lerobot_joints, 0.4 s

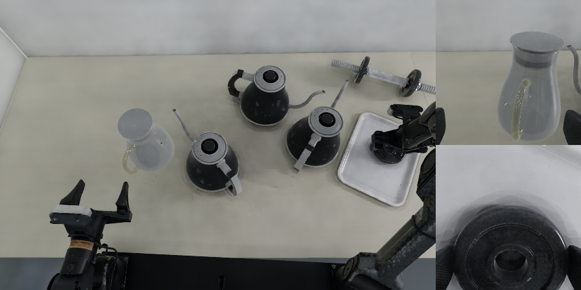R joints -28 123 -80 6 47 -28, 371 -484 22, 8 1 -100, -7 -100 -1, 93. L joints -1 0 1 -1 17 3, 182 299 191, 97 -1 -24, -2 -100 -3, 100. Camera 4 -2 869, 40 4 -92, 3 -100 -3
{"right_j1.pos": -27.8, "right_j2.pos": 123.1, "right_j3.pos": -79.9, "right_j4.pos": 6.2, "right_j5.pos": 47.4, "right_j6.pos": -27.7, "right_grip.pos": 94, "left_j1.pos": -1.2, "left_j2.pos": 0.2, "left_j3.pos": 1.0, "left_j4.pos": -0.8, "left_j5.pos": 16.9, "left_j6.pos": 2.9, "left_grip.pos": 100}

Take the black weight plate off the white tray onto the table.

{"right_j1.pos": -27.9, "right_j2.pos": 119.7, "right_j3.pos": -82.0, "right_j4.pos": 5.9, "right_j5.pos": 51.5, "right_j6.pos": -27.0, "right_grip.pos": 80, "left_j1.pos": -1.2, "left_j2.pos": 0.2, "left_j3.pos": 1.0, "left_j4.pos": -0.8, "left_j5.pos": 16.9, "left_j6.pos": 2.9, "left_grip.pos": 100}
